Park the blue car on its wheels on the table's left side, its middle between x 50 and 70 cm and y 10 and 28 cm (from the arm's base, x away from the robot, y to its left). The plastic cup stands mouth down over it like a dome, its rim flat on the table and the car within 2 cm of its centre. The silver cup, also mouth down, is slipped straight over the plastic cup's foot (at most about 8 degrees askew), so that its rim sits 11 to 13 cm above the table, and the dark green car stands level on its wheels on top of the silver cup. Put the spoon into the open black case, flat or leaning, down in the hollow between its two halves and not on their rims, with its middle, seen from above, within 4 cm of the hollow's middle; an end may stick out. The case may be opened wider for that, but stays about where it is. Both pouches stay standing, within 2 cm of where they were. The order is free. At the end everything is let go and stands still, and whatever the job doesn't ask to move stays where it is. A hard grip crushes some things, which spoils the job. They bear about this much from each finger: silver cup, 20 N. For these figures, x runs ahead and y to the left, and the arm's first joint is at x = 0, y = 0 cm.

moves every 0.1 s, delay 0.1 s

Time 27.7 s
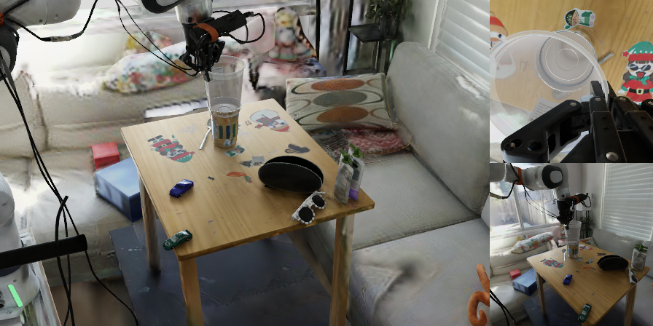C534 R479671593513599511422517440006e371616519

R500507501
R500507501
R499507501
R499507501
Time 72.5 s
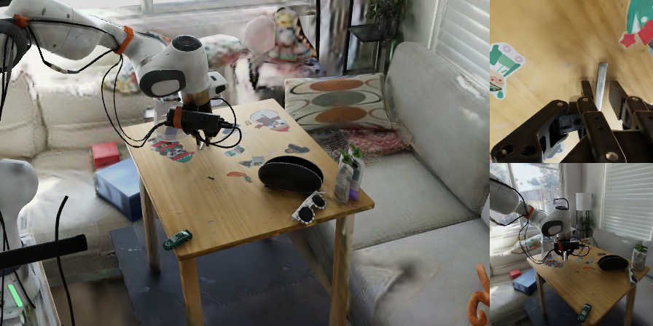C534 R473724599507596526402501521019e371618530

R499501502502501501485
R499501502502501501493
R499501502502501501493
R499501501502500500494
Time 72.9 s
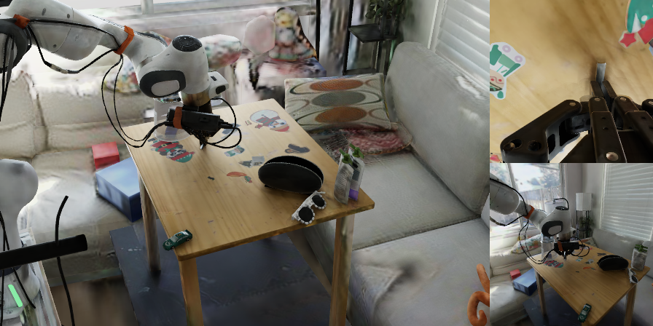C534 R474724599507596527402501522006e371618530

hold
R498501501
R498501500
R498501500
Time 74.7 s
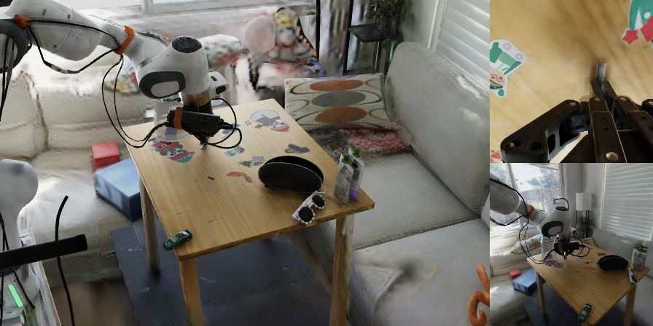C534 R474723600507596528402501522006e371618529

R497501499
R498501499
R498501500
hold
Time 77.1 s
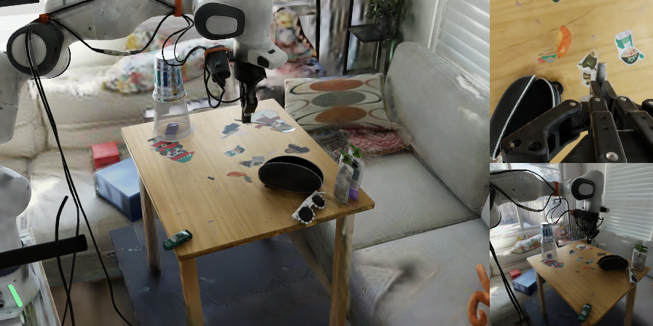C534 R507687568494600500496499600006e395635545

R540509480483531502494
R532522486484526502494
R519528496486518502494
R509528505488513501494
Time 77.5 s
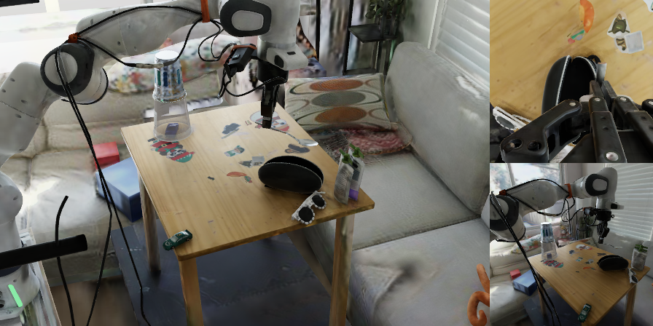C534 R518689559491599493523509597006e410647543

R502519510491508501494
R498510512493505501494
R497504510495503500494
R496502508496502501494
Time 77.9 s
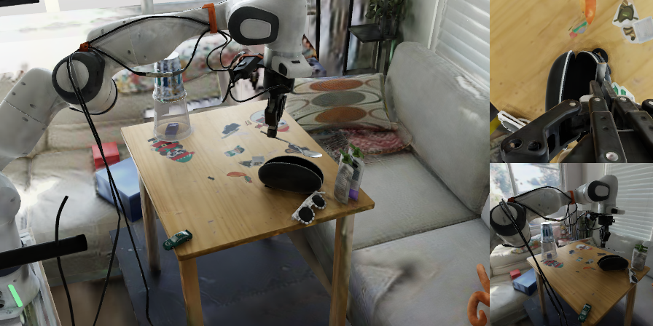C534 R520693560491599489528513595006e414651543

R496503507496502501494
R496503506496502501494
R495503506496502501494
R495503506496502501494
R495503506496502501494
R495503506496502501494
R495503506496502501494
R496503506496502501494
R497503504496502501494
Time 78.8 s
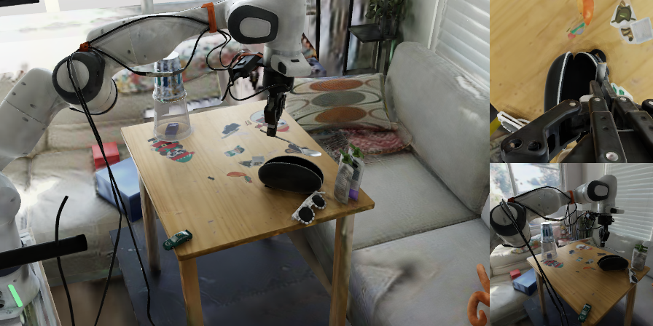C534 R519693561490599488529514595006e414652543

R499503502497501501494
R500503499
R501502498
R502501497
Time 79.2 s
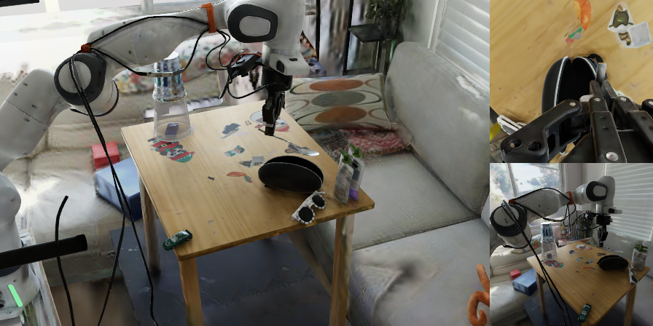C534 R518693562490599487529516594006e414652544

R502501497
R502501497
R501501498
R501501498
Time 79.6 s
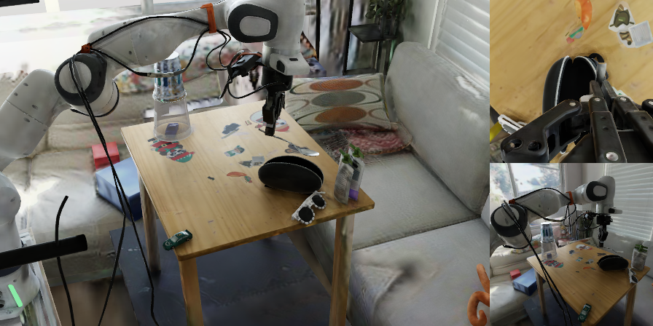C534 R518693562489599486529516594006e415653544

R501501498
R501501498
R501501498
R501505496
R501508494
R500519490
R499529486
R498539484
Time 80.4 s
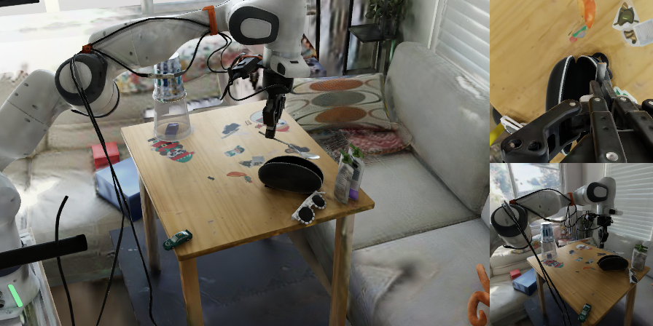C534 R519696559489598486531517594006e414653545

R494545484499498500494
R491540486
R488533488
R488523491501497500494
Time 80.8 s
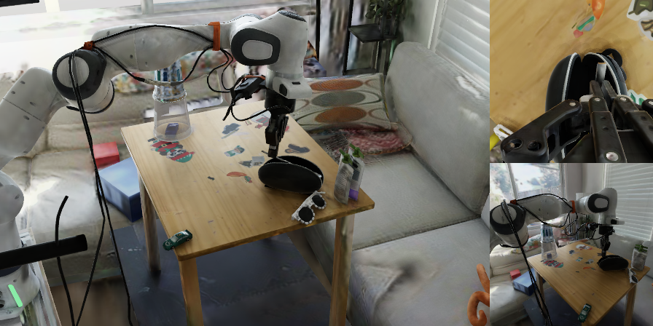C534 R520708556489598484532519593006e411652549

R489515493502497500494
R490507495502497500494
R491503496501497500494
R492500497501496500514
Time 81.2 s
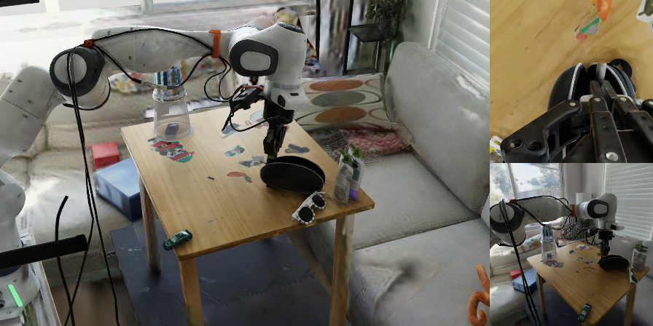C534 R519713555489598485532518593006e409651551

R492500497501496500513
R493500497501496500512
R493501497500497500500
R493501498500497500500
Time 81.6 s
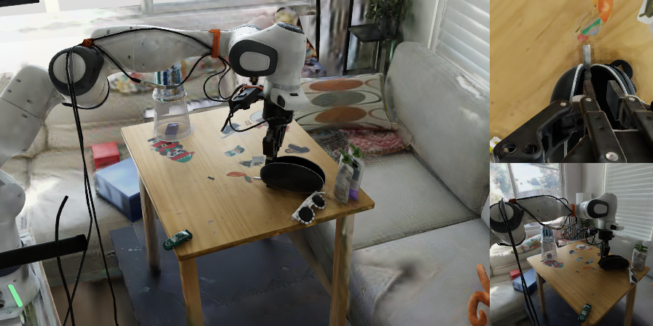C534 R519713555489598485532518593019e409651550

R493501498500497500500
R493501498500497500500
R494501498500497500500
R493501498
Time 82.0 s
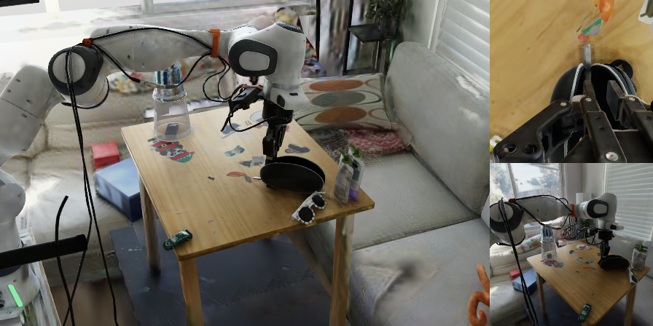C534 R519712555489598484531518593019e408651551

R494503498
R495504497
R496505497
R497505497
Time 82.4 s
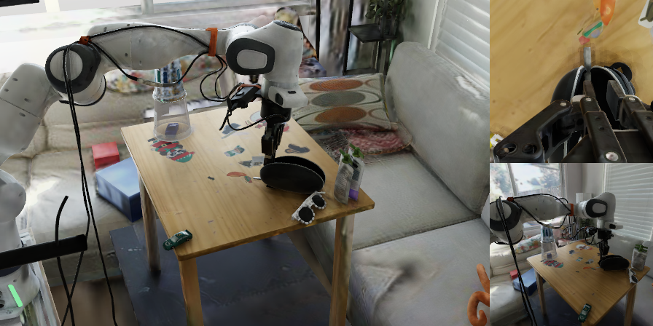C534 R518712555490598484530518594019e407649551

R497504497
R497504498
R497504498
R497504498
R497504498
R497504498
R497504498
R498503499
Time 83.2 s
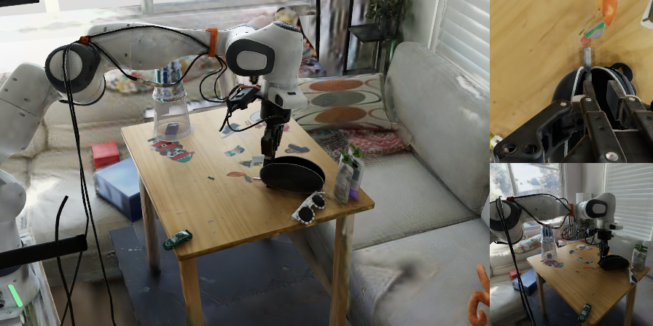C534 R517713554490598484529518594019e407649551

hold
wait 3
R500494501
R501488503
R502472507
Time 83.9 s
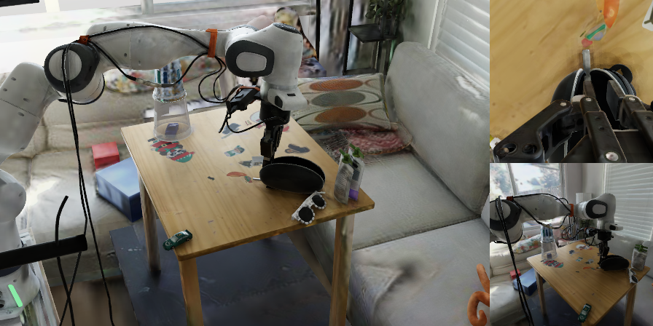C534 R517712554489598485529518594019e407648550

R503458510
R499453506500505500500
R495455499499510499500
R483470482499520498535
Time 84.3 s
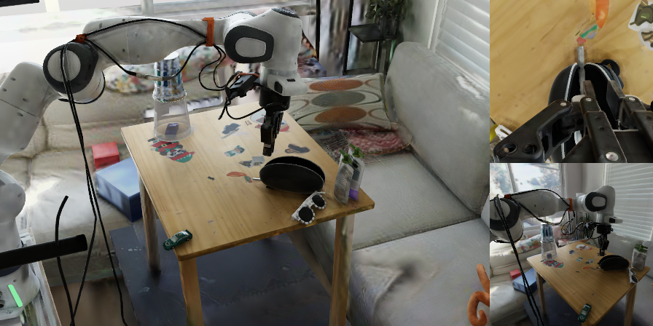C534 R517701556491599486531516594019e406646548

R471485469498527497535
R460499458499536496532
R453509455500543494523
R450514456501547493515
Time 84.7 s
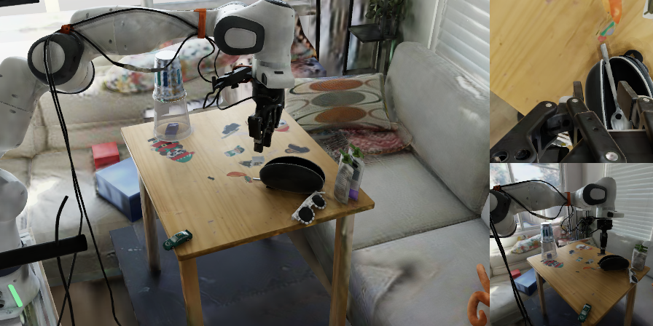C534 R511697545492599485558517580048e397638547

R449516457502549493506
R451515459503550493500
R455512460503551492500
R458509461503552492500
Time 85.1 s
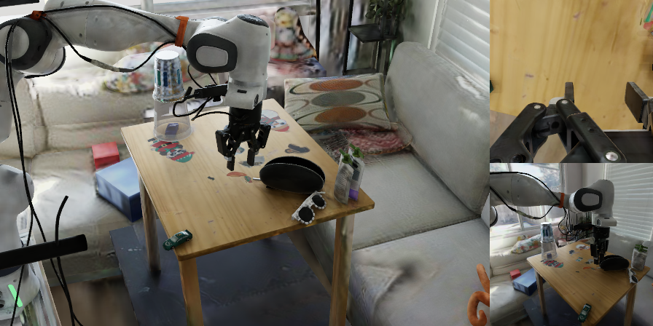C534 R498701533492599488586513549054e384629546

R462506461503553491500
R465503462503553491500
R468500463503553490500
R471497462503553489500
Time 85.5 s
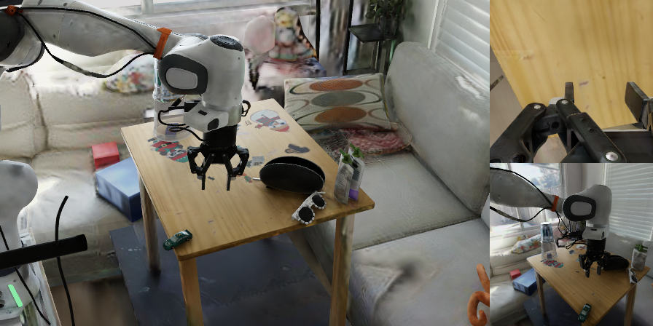C534 R484707520491599492600509502054e373625545

R473494458501553489500
R473492455500552489500
R472490454499550489500
R476488458498543490500
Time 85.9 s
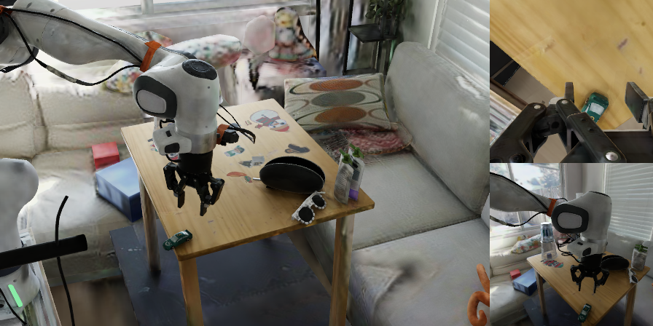C534 R471713506491600500588508454054e367625549

R480485462498536490500
R490482473497526490500
R498479481498519490500
R507477491498513490500
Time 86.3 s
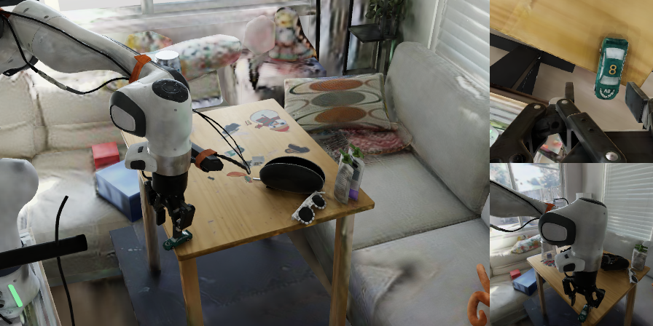C534 R460716494492600501570507429054e365629555

R513475497498509490500
R518474501498506491500
R519473503499505491500
R520473503499504491500
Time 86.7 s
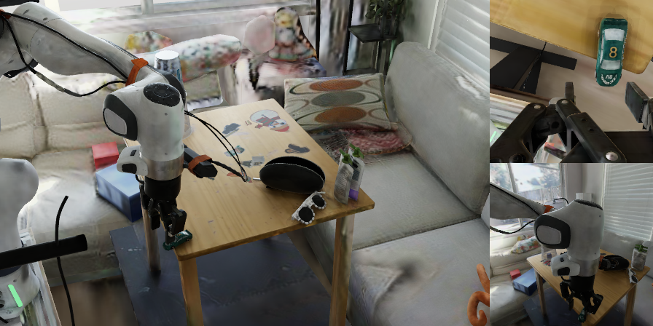C534 R458717492492600501566506425054e364630557

R520474503499504491500
R520474503499504491500
R520474503499504491500
R520474504500504491500
R520474504500504491500
R517476503499503493500
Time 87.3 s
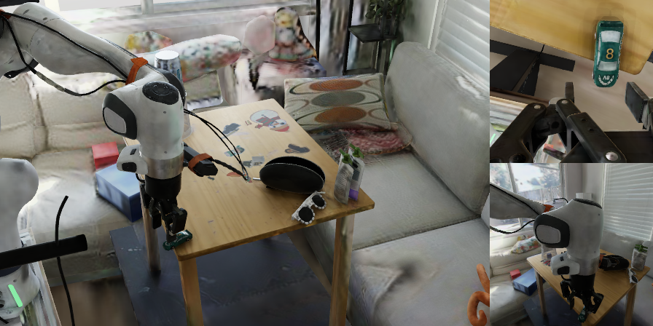C534 R459716492494600500565504424054e364631558

R515478503499503494500
R515479503500503494500
R515480503500502494500
R515480503500502494500
